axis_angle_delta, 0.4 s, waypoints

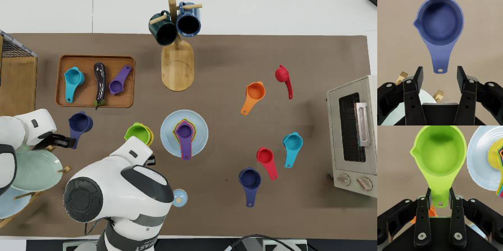R 429 159 110, 15 1 -99, 9 -100 0, 34. L 489 420 90, -1 0 -100, -27 -96 0, 55. Camera 461 -5 753, 11 0 -99, 0 -100 0

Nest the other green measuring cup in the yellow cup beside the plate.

right position: 0.2 0.2 -0.3; rotation: 0.37 0.91 0.16 0.2; gripper: 0.0
left position: 0.0 0.0 0.0; gripper: 5.4
